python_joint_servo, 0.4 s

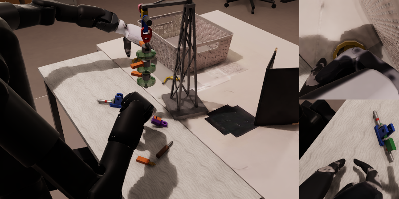R joints -29 -26 22 -16 -26 17 58, 354 -39 59, -34 49 -80, 82 57 0, 18, tips 6 98 169, 8 139 178, -12 101 122, -23 102 121, -37 101 123. L joints -67 47 -75 42 32 -16 -6, 599 334 37, 0 -1 -100, 86 -51 1, 87, tips 29 84 164, 28 191 165, 30 111 106, 50 114 101, 65 118 97. Camera 47 -779 683, 39 72 -58, 88 -48 -1
right.servo_j([-0.509, -0.449, 0.381, -0.276, -0.462, 0.298, 1.011])
right.gripper.move(0.018)
right.move_thumb(0.006, 0.098, 0.169)
right.move_index(0.008, 0.139, 0.178)
right.move_middle(-0.012, 0.101, 0.122)
right.move_ring(-0.023, 0.102, 0.121)
right.move_little(-0.037, 0.101, 0.123)
left.servo_j([-1.165, 0.814, -1.312, 0.728, 0.550, -0.274, -0.097])
left.gripper.move(0.087)
left.move_thumb(0.029, 0.084, 0.164)
left.move_index(0.028, 0.191, 0.165)
left.move_middle(0.030, 0.111, 0.106)
left.move_ring(0.050, 0.114, 0.101)
left.move_little(0.065, 0.118, 0.097)

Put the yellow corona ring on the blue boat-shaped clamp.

right.gripper.move(0.025)
left.servo_j([-1.143, 0.791, -1.322, 0.757, 0.559, -0.260, -0.069])
left.gripper.move(0.093)
left.move_thumb(0.029, 0.085, 0.164)
left.move_index(0.028, 0.190, 0.165)
